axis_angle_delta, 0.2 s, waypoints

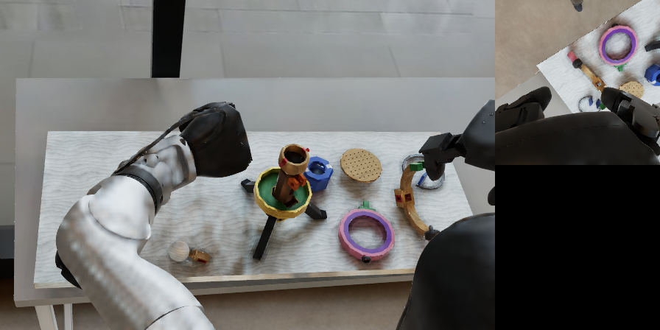R 303 -188 186, 0 -1 -100, 47 88 -1, 60, tips -24 62 126, -23 132 118, -53 60 56. L 422 117 101, 69 10 -72, 15 -99 0, 5, tips 0 77 124, -1 88 127, 42 40 58. Camera -135 202 780, 61 -16 -78, -8 -99 14

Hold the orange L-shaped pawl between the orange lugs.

right position: 0.0 0.0 0.0; rotation: 0.45 0.35 -0.82 0.5; gripper: 6.5; thumb: 0.0 0.1 0.0; index: 0.0 0.0 0.0; middle: 0.0 0.0 0.0
left position: -0.1 -0.1 2.0; rotation: -0.18 -0.06 -0.98 0.3; gripper: 0.0; thumb: 0.0 0.0 0.0; index: 0.0 0.0 0.0
